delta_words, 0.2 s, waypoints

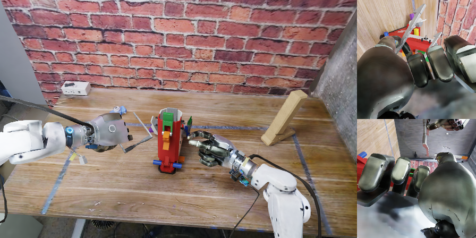R 38 589 451, -95 -30 6, 13 -56 -82, 27, tips 0 -142 245, 1 -176 246, 12 -136 156, 36 -137 150, 50 -146 133. L -190 600 448, -15 86 49, 82 -17 55, 2, tips -35 164 222, -35 177 221, -16 150 130, 6 152 125, 21 163 111. Camera 880, 0 74 68, 100 0 0

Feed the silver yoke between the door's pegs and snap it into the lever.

R right 0 open 2t500500500i500500500m500500500r500500500 L right 24 up 15 away 7 tipaway 2 cw 6 close 2t500499500m500500500r500500500
